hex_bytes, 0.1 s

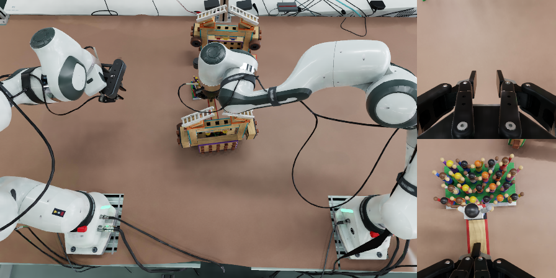R 5 929 497, -2 99 15, 100 1 7, 0. L -335 835 470, 21 97 10, -26 16 -95, 31. Camera 1044, -1 95 33, 100 1 0

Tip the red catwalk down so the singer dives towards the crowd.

7FE7FF811800800800FF8800800800800800800A61
